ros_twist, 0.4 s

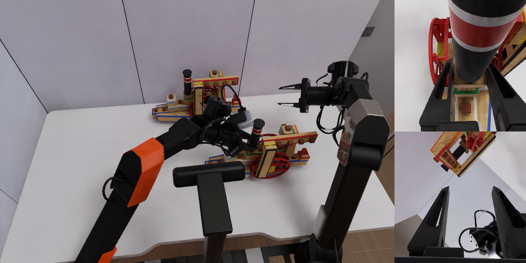R 434 -300 207, 48 80 -37, -73 12 -67, 44. L 295 -181 153, 0 -87 -49, -100 1 -1, 31. Camera -175 45 830, 62 -7 -78, -11 -99 0

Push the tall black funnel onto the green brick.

right_twist: {linear: {x: 0.000, y: -0.001, z: 0.000}, angular: {x: 0.00, y: 0.00, z: 0.00}}
right_gripper: {position: 0.044}
left_twist: {linear: {x: 0.010, y: 0.007, z: -0.025}, angular: {x: 0.04, y: 0.02, z: 0.01}}
left_gripper: {position: 0.000}
